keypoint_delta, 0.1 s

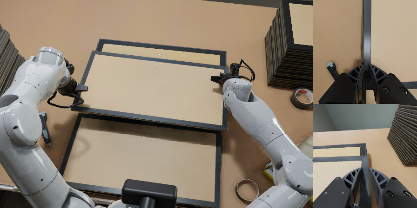R 295 956 748, 9 59 80, 99 6 -15, 18. L -317 945 646, 9 97 23, 99 -5 -14, 18. Camera 1098, 0 84 54, 100 0 0

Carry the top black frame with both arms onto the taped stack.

R502495545512499499486498503 L510503545488501501514500497
